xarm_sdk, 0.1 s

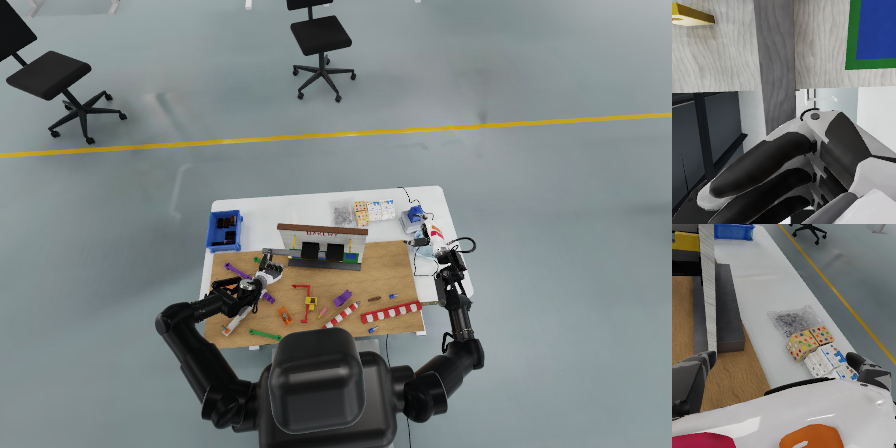R 557 -317 291, 45 76 -48, 89 -36 26, 100, tips -27 87 190, -29 199 197, -32 130 140, -50 131 137, -69 135 136. L 510 226 191, 99 -9 6, 7 4 -100, 20, tips 24 126 189, 26 168 194, 33 132 138, 50 134 137, 68 137 134. Camera 8 -25 1314, 49 -1 -87, -2 -100 0
right.set_servo_cartesian([556.7, -317.0, 291.2, 151.2, -56.9, 92.6])
right.set_gripper_position(850)
right.move_thumb(-27.2, 87.2, 189.7)
right.move_index(-28.5, 199.1, 196.9)
right.move_middle(-32.5, 129.8, 140.0)
right.move_ring(-50.0, 130.8, 137.4)
right.move_little(-69.3, 135.4, 136.0)
left.set_servo_cartesian([510.5, 225.9, 191.2, -86.5, 2.7, -95.1])
left.set_gripper_position(171)
left.move_thumb(24.5, 125.8, 189.0)
left.move_index(25.7, 167.9, 193.9)
left.move_middle(32.8, 132.1, 138.5)
left.move_ring(49.8, 134.0, 136.9)
left.move_little(68.3, 136.7, 134.5)

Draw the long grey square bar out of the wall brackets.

left.set_servo_cartesian([510.5, 225.1, 191.1, -86.5, 2.7, -95.1])
left.set_gripper_position(304)
left.move_thumb(24.8, 122.0, 190.1)
left.move_index(26.1, 171.4, 195.1)
